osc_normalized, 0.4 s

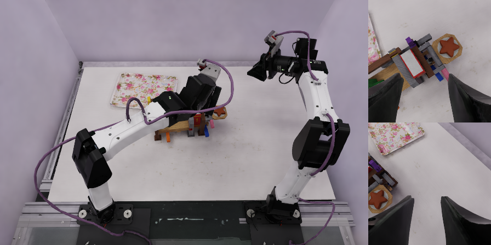R 470 -241 275, 55 75 -37, 79 -62 -7, 35. L 337 -50 256, 77 -35 -54, -43 -90 -1, 62. Camera -189 24 952, 53 -1 -85, 0 -100 0

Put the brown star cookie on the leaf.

[0.000, 0.000, 0.000, 0.000, 0.000, 0.000, 0.17, -0.080, 0.270, 0.069, 0.002, 0.023, 0.066, -0.44]
